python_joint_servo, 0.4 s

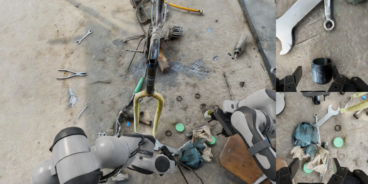R joints 63 -33 -72 -129 -16 102 -124, 412 -374 279, -21 28 -94, 80 60 0, 70. L joints -23 22 -37 -142 36 155 -44, 194 -106 25, 1 2 -100, -75 -66 -2, 66. Camera 163 -11 1253, 37 6 -93, 16 -99 0
right.servo_j([1.100, -0.582, -1.248, -2.246, -0.285, 1.787, -2.157])
right.gripper.move(0.070)
left.servo_j([-0.406, 0.388, -0.638, -2.485, 0.636, 2.712, -0.768])
left.gripper.move(0.066)

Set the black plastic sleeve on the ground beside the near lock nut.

left.servo_j([-0.434, 0.419, -0.610, -2.472, 0.661, 2.740, -0.806])
left.gripper.move(0.024)
